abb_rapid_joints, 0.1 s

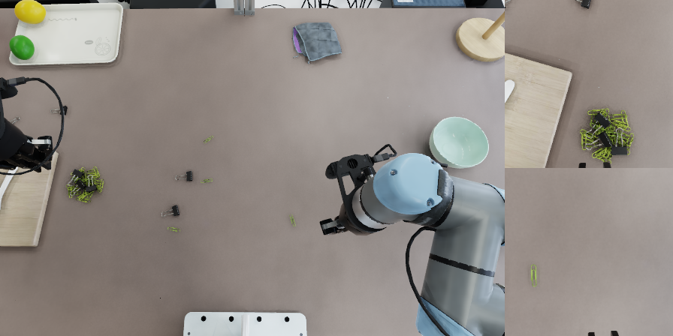R joints 23 -76 116 -88 106 60, 298 -212 85, 0 -1 -100, 25 -97 1, 18. L joints -48 -94 -114 -97 -121 -68, 422 427 143, 0 0 -100, 25 -97 0, 18. Camera 181 -11 785, 34 -1 -94, -1 -100 1
T_ROB_R: MoveAbsJ [22.6,-75.6,115.8,-88.2,105.6,59.8], vmax, fine, tool0;
T_ROB_R: g_MoveTo 18.3;
T_ROB_L: MoveAbsJ [-47.6,-94.1,-113.6,-97.2,-121.3,-68.3], vmax, fine, tool0;
T_ROB_L: g_MoveTo 18.1;

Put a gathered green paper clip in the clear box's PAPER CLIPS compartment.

T_ROB_R: MoveAbsJ [20.1,-64.0,106.6,-90.2,103.9,61.7], vmax, fine, tool0;
T_ROB_R: g_MoveTo 17.6;
T_ROB_L: g_MoveTo 17.6;
